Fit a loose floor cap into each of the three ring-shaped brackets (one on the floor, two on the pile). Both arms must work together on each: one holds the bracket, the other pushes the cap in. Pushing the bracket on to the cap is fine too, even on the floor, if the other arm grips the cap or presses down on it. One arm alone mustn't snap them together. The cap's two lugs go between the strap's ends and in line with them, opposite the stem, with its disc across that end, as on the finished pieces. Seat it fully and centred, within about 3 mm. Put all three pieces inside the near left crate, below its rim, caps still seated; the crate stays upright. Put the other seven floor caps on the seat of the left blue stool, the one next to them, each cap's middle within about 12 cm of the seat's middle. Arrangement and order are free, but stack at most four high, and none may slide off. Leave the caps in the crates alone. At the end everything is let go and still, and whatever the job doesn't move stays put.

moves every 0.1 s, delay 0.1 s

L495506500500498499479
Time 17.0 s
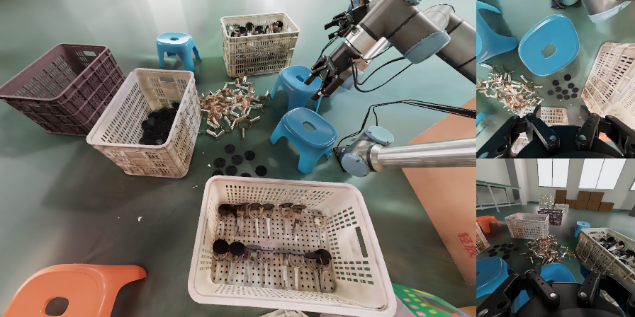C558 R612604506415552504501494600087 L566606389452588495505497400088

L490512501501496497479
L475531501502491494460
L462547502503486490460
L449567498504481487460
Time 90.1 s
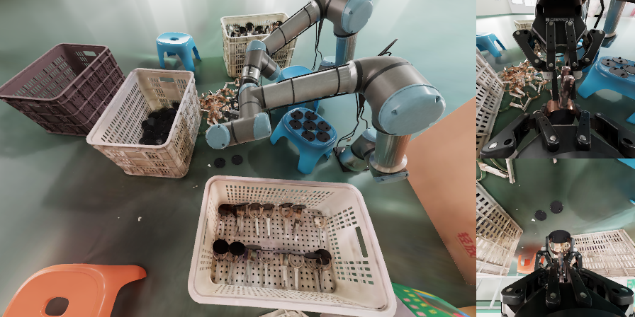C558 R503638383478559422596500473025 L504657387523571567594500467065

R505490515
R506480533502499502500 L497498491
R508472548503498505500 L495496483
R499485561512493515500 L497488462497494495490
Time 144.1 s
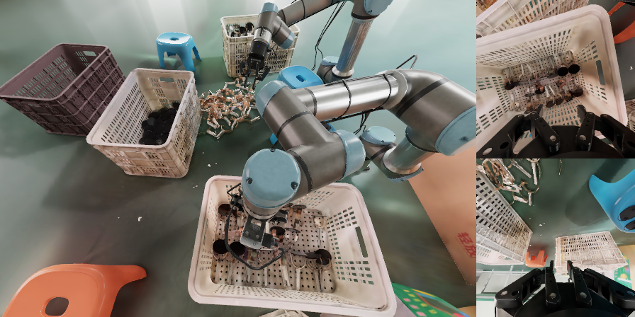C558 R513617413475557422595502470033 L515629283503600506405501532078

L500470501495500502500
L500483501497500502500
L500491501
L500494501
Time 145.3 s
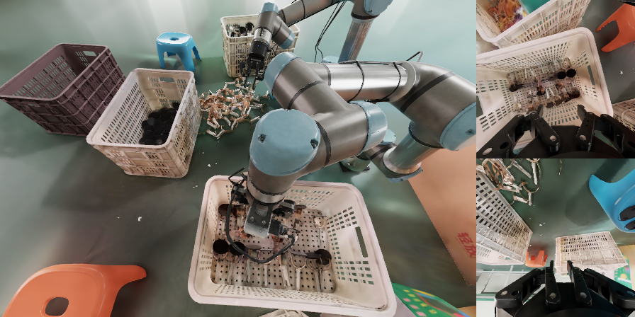C558 R513617413475557422595502470033 L515619283500600500405500532078

hold
hold
hold
hold
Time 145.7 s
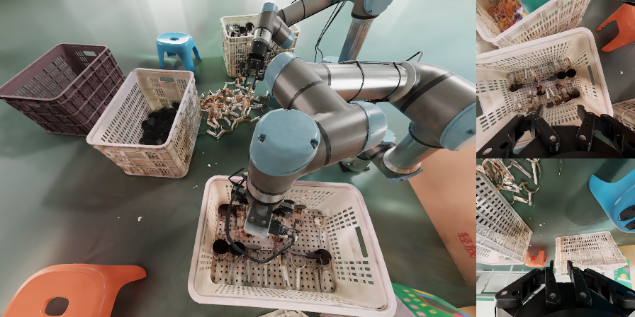C558 R513617413475557422595502470033 L515619283500600500405500532078

hold
hold
hold
hold
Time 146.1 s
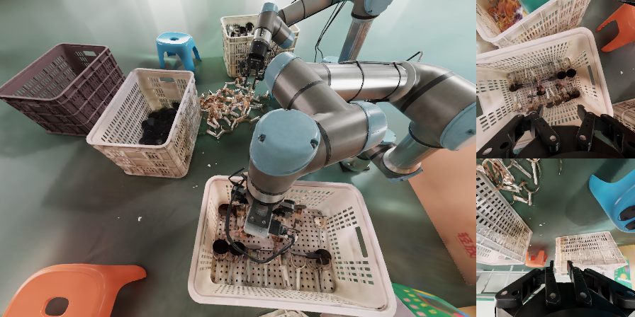C558 R513617413475557422595502470033 L515619283500600500405500532078

done
